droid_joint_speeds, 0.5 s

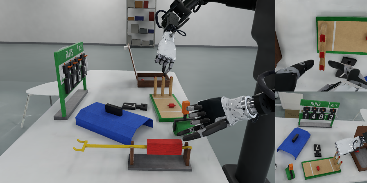R joints 93 -24 -32 69 -114 -23 36, 400 -79 128, 18 -4 -98, -20 98 -7, 25, tips -1 105 196, -2 162 205, -11 117 143, -31 122 144, -48 130 145. L joints -34 70 -1 -97 -148 5 25, 355 354 83, 79 32 -52, 9 -90 -42, 69, tips 25 85 198, 27 179 208, 31 119 145, 49 121 142, 66 128 140. Camera 427 808 370, 10 -93 -36, -99 -11 1

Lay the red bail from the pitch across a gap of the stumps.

[-0.04, 0.20, -0.04, 0.08, 0.07, -0.05, -0.34, 0.67, 0.000, 0.000, 0.000, 0.000, 0.000, 0.000, 0.000, 0.000, 0.000, 0.000, 0.000, 0.000, 0.000, 0.000, 0.000, 0.00, 0.00, 0.00, 0.00, 0.00, 0.00, 0.00, 0.25, 0.000, 0.000, 0.000, 0.000, 0.000, 0.000, 0.000, 0.000, 0.000, 0.000, 0.000, 0.000, 0.000, 0.000, 0.000]
